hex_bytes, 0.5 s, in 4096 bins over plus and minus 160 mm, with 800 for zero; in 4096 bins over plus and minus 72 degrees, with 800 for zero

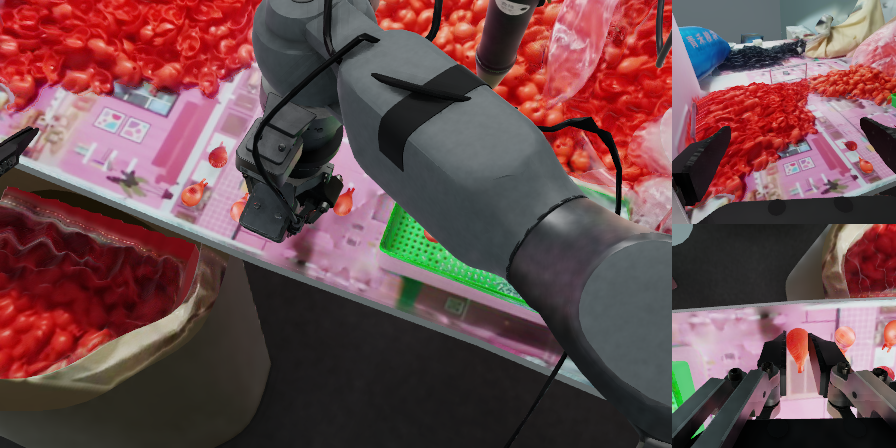R -55 913 350, -14 99 -9, -91 -10 41, 20. L -308 780 426, 62 26 74, 77 -3 -64, 100. Camera 959, 0 93 36, 100 0 0

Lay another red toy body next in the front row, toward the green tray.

7EA8048E47E68FE83CEAC800800800800800800000
